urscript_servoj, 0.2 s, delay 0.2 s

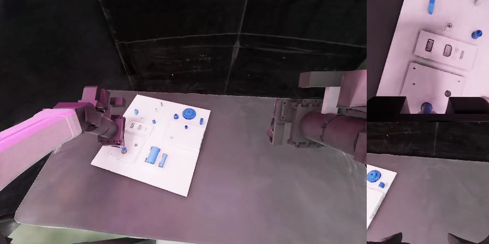R joints 1 72 70 -42 0 0, 330 -247 215, 73 1 -69, 1 -100 0, 74. L joints 0 102 73 -40 0 0, 361 254 57, 35 0 -94, 1 -100 1, 13. Camera 117 -6 566, 57 5 -82, 4 -100 -3
servoj([0.0089, 1.2511, 1.2256, -0.7327, -0.0062, -0.0038]) # right
rq_move(0) # right
servoj([0.0082, 1.7753, 1.2672, -0.7051, 0.0073, 0.0025]) # left
rq_move(212) # left

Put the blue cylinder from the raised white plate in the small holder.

servoj([0.0042, 1.7741, 1.2493, -0.7016, -0.0034, -0.0056]) # left
rq_move(255) # left
